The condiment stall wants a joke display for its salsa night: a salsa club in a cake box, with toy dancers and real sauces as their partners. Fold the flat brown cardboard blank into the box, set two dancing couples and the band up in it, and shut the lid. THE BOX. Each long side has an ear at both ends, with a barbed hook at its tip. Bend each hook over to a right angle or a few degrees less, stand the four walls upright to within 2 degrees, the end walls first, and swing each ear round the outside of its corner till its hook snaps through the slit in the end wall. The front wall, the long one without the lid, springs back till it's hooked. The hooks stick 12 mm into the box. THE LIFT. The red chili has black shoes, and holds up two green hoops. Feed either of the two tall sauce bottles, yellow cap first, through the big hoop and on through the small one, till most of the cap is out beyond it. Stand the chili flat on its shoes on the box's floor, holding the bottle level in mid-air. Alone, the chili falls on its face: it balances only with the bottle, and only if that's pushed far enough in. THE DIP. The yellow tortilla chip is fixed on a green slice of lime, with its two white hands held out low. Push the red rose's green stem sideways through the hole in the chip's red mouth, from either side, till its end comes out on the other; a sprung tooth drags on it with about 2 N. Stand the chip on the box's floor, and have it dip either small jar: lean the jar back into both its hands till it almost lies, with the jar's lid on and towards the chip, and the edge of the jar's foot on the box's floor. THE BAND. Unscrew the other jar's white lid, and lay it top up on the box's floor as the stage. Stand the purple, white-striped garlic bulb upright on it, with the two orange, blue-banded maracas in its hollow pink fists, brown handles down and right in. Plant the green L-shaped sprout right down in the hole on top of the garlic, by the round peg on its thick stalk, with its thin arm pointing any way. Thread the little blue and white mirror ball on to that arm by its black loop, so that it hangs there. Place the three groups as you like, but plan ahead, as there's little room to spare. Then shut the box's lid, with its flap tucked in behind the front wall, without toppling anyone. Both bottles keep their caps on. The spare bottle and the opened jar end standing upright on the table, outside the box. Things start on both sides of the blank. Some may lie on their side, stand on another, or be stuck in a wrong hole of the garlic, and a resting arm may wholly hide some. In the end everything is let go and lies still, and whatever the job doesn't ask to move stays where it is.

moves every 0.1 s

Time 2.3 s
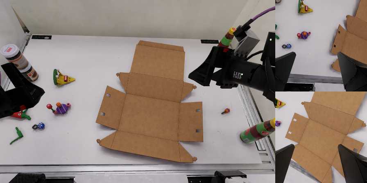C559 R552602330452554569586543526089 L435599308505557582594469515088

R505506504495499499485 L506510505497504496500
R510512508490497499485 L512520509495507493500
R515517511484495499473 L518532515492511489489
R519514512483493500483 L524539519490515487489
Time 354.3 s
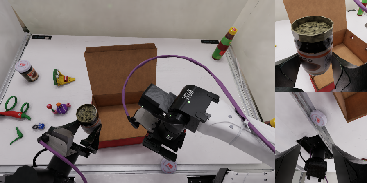C559 R530640279489599488545516588067 L473623298538494592592495462060

R505514490504485498522 L492514519497505511490
R505517488504483498516 L487511526497504510490
R505515490503486498500 L490506520497503506490
R504514492503486498500 L493500518498505503490
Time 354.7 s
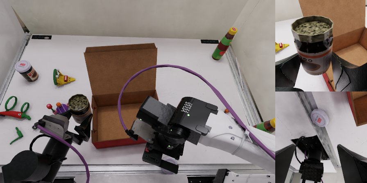C559 R531643276491599490534513593086 L464626307532497595595501468060

R504514493503485497500 L496498519497506503490
R505516490503483497500 L490495526498504502490
R505514492502486497500 L491495522498503501490
R506514493503486497500 L495493521498505500490
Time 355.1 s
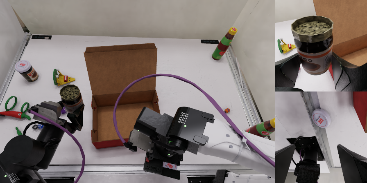C559 R531646272493599491523511597086 L457626315526500596596504474060

R505513494503485497500 L496491522499506499490
R506515492504483497500 L491487528500504498490
R506513494503486497500 L492485523501502497490
R506512496503486497500 L495482525503504496490
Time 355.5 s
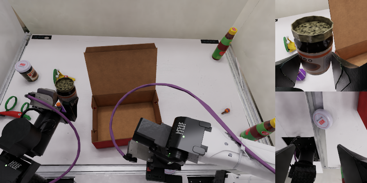C559 R532649270496600493511508599086 L450629323522507597597504477060

R506511498503485497500 L495477528505504496490
R506513497504483497500 L490471536507503495490
R507512498503486497500 L491471529509501496490
R507510500503486497500 L497473530509503496490
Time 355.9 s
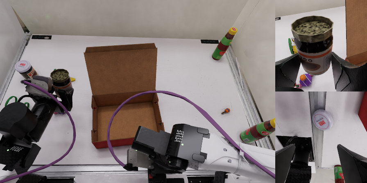C559 R532651269497600494499505600086 L444628332519510598598503481060

R506509502503485497500 L500474534510504496490
R507510502504483496500 L497475544509503497490
R507509501503485496500 L495477536509502497490
R507511502503487497500 L499477536510503497490
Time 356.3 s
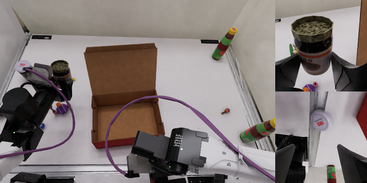C559 R533652269499600497488503599086 L441629342519510598598502481060

R506513503503488497500 L504476538511504497490
R506515503503487497500 L504479547510504498490
R505513503502489497500 L503481537509503498490
R504514503501492497500 L503483537509503498490
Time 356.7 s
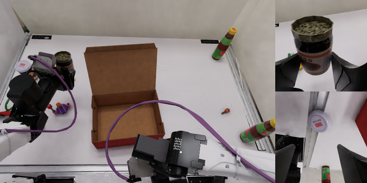C559 R533654269499600498480501598086 L441630353520510598598501480060

R504515502501494497500 L504483538509504498490
R505518502501495497500 L505485548509504498490
R506516501501496497500 L504487537508503498490
R505513501500497497500 L504488536508503498490
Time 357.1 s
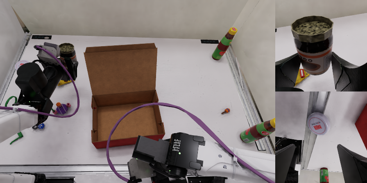C559 R534657269499600499478501598086 L442632365521509597598501479060

R504509501500497497500 L504488537508503498490
R504508501500497497500 L504488547508504498490
R505508500500497496500 L503489537507503498490
R506508500500497496500 L505492535506503498490
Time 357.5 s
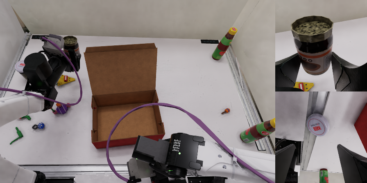C559 R533657269498600499478500598086 L443633376522507597597501478060

R506508500500497496500 L509493535506504498490
R506508500500497496500 L512494544507504498490
R506508500500497496500 L510494535506504499490
R507508500500497496500 L514498532505503499490
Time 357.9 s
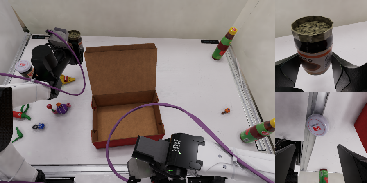C559 R533657269498600499478500598086 L443635387523506597597501477060

R507508500500497496500 L517498532505503499490
R506507500500497496500 L522499541506503499490
R505505500500498497500 L520500531505503499490
R504505500500498497500 L524503528504503499490
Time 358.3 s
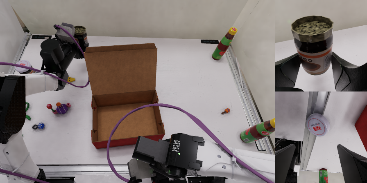C559 R534658269499600499477500597086 L447638398525505597597502475060

R504505500500498497500 L525503528503502499490
R505505500500498497500 L528502536504501499490
R504505500500498497500 L523501528503500499490
R504505500500498497500 L524508526
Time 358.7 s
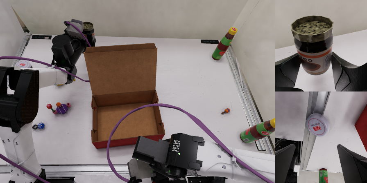C559 R534658269499600499477500597086 L454640407526503596597502474060

R504505500500498497500 L524512527
R504505500500498497500 L525511533
R504505500500498497500 L521510526
R504505500500498497500 L520510520
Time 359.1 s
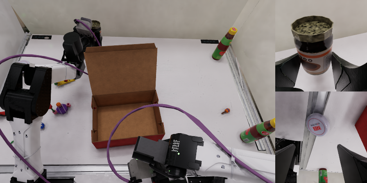C559 R534658270500600500477500597086 L460645415526503597597502474060

R503504500 L517507517
R502502500 L516503519
L516502517
L515502513
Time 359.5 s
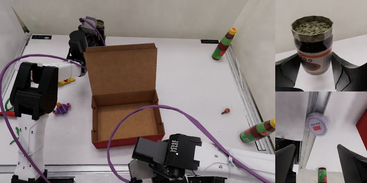C559 R534659270501600500476501597086 L463647421525503597597502475060

L513502509
L511501507
L511500508
L511498508
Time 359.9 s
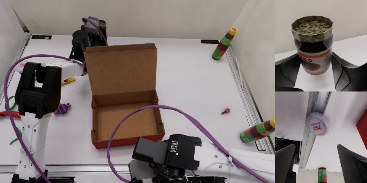C559 R535659270502600500476501597086 L464649423525504597597502475060

L512498509
L512499507
L511498505
L509498503
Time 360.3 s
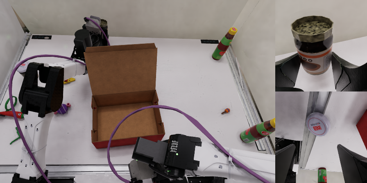C559 R535659270502600500475501597086 L466649425525504597597502475060

L507497501
L507495501
L507495501
L507495502
L507495501
L507495501
L507494501
L507495501
L507495501
L507495501
L507495501
L507495501
L506495501
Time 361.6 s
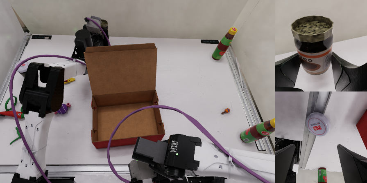C559 R535659270502600500475501597086 L466650425525504597597502475060

L505495501
L503495501
L501495501
L500495502
L500496501
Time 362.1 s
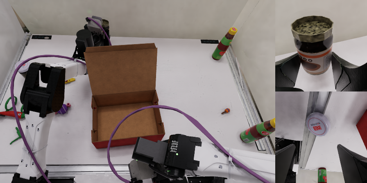C559 R535659270502600500475501597086 L468649425526504597597502474060

L500496501
L499497501
L500497501
L499497501
L500497501
R500500500499505502500 L500504501
R500500499497510503500 L500511501501500498490
R500500499496517505500 L499516501
R498499498496522508500 L500519501501500497490
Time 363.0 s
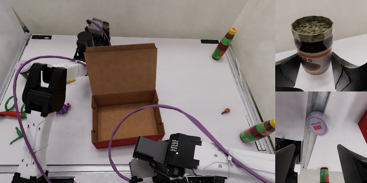C559 R536660270502600499481501598086 L468654425526505597597501474060

R496498498496526509500 L499517501502500496490
R494496496496527510500 L499514501503500496490
R493496496497529509500 L499511501504500496490
R494496496497529508500 L499509501504500496490
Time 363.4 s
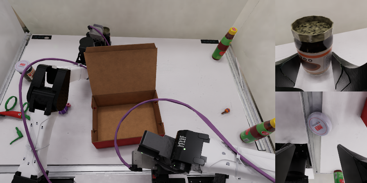C559 R536659270496600498503502600086 L468661425526506596597499474060

R494496496498530508500 L499503500504500497490
R494496497498530508500 L498498500504500497490
R493496498499531507500 L498492501504500498490
R494497499500531507500 L498490501504500498490
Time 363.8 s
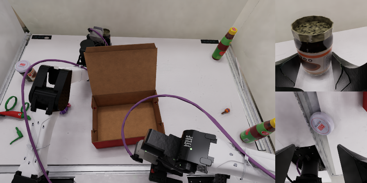C559 R535659269491600499527503596086 L468663425526505597597498474060

R493497500501531506500 L498492500503500498490
R494498500502531506500 L498493500503500498490
R494497502503531506500 L498493500503500498490
R495498503504531506500 L498493500503500499490
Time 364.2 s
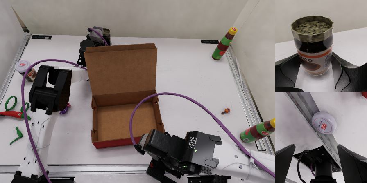C559 R535659268488599503550504586086 L468663425526504597597498474060

R495499503505531506500 L498494500
R495499504506531506500 L498494500
R495500504506530506500 L498494500
R495500504506530506500 L498494500
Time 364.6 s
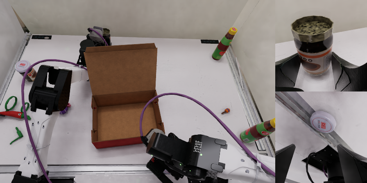C559 R535659268488599510570502571086 L468663425526504597597498474060

R495501505507530506500 L498494500
R495501505507530506500 L498494500
R495501506508531506500 L498495500
R495501506508531506500 L498496500
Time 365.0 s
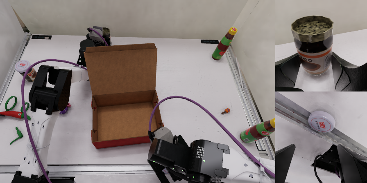C559 R536660268489598517585500552086 L468661425526502597597498474060

R496502506508531507500 L498499500
R496503507508531507500 L498500499
R497504507509531507500 L498501499
R496503508509531507500 L498501499
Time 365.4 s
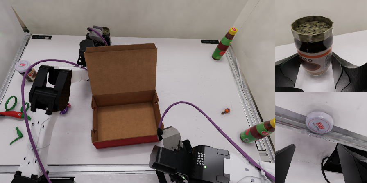C559 R536662268492596525595501530086 L468661425526501597597498474060

R497504507510531507500 L498502499
R498504508510531507500 L498502499
R498504508510529506500 L498502499
R499503508509527505500 L498502499
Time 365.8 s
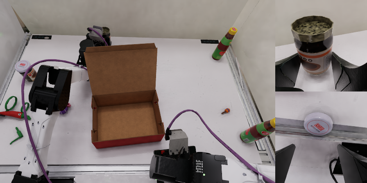C559 R536664268494594533600504507086 L468661425526501597597498474060

R500503508508523504500 L498502499
R502503508507519503500 L498502499
R502502508505513502500 L499502499
R501500507505509501500
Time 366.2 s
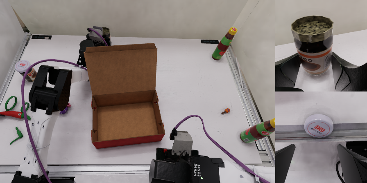C559 R536664269496593536600507493086 L468661425526502597597498474060

R501499507504506500500
R501499506504505500500
R502499506503504500500
R502499506503503500500
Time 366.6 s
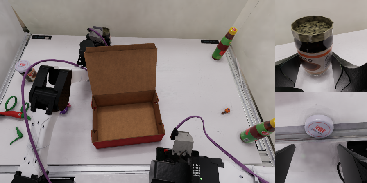C559 R536665269496593537599508491086 L468661425526502597597498474060

R502499506503503499500
R502499506503503499500
R502499506503503499500
R502499506503503499500
R502499506503503499500
R501499505503502500500
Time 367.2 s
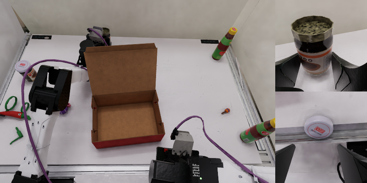C559 R536665270497592538599507490086 L468662425526502597597498474060

R501499503
R501499502
hold
hold
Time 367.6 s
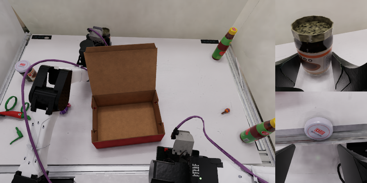C559 R536665270497592540599507490086 L468662425526502597597498474060

hold
R501507504501501499500
R501513507
R501514507
R498514508501500500500
R495512508
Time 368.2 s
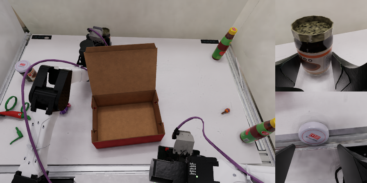C559 R538669271501592540599505488086 L468662425526502597597498474060

R495512508502498500500
R495509506
R495507506
R495507506
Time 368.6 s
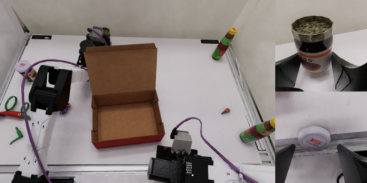C559 R538671273501591541599504488086 L468662425526502597597498474060

R496507506
R497508506
R497508506
R497506505
